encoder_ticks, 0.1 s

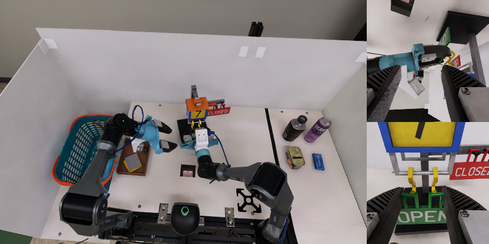R joints 55 108 -51 60 -51 -32, 393 4 127, 95 20 -26, 20 -98 -1, 56. L joints -7 77 -65 -43 67 -105, 286 110 216, 26 -65 -71, 93 38 -1, 60. Camera -142 44 952, 57 2 -82, 6 -100 1
2671,3280,1467,2729,1465,1687,56,1974,2920,1311,1561,2807,854,60

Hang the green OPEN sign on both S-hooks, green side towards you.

2650,3296,1443,2711,1480,1686,16,1974,2920,1311,1561,2807,854,60
